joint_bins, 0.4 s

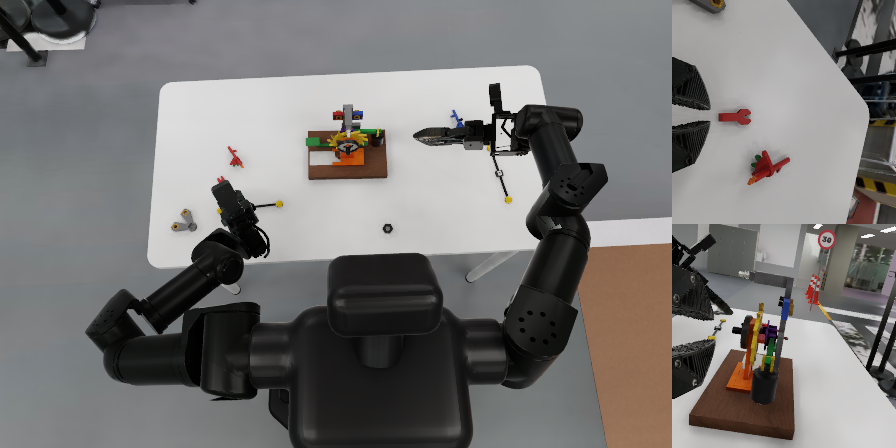R joints -74 -34 84 -33 -92 60 67, 547 -157 174, 14 95 -28, 17 -31 -94, 18. L joints -4 60 -40 -118 80 -3 69, 443 356 50, 67 38 -64, 50 -87 1, 10. Camera -24 57 1250, 30 0 -95, -2 -100 -1

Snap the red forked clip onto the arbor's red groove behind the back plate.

128 128 129 128 127 128 128 47 118 119 128 144 133 136 121 63
